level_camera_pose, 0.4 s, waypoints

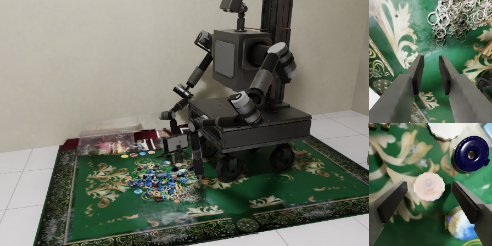R -37 920 1821, 12 98 -17, -82 0 -58, 54. L 80 816 1417, 14 99 5, -2 -5 100, 17. Camera 945, 0 34 94, 100 0 0
R491730705512598483418500442054 L520704604514599505498495600017

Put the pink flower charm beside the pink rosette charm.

R491731705513598483418501442054 L520704604514599506498495600017
